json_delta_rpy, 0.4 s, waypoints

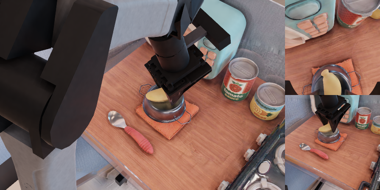R 352 71 57, 31 -11 -95, -30 -96 1, 48. Camera 33 -156 593, 42 40 -81, 68 -73 0

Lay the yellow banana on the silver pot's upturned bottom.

{"arm": {"position": {"x": 2.9, "y": 0.5, "z": 8.6}, "rotation": {"roll": 0.2, "pitch": -0.5, "yaw": 0.0}, "grip": 0.59}}
